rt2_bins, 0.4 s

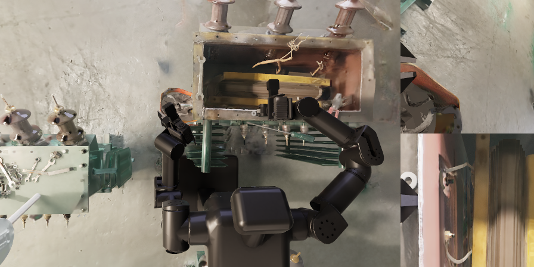R 409 -173 210, 0 1 -100, -1 -100 -1, 0. L 412 310 154, 50 54 -68, 58 -79 -20, 12. Camera 293 211 1209, 1 -9 -100, 0 -100 9

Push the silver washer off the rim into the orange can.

0 128 153 128 128 127 134 255 128 128 128 128 128 128 255
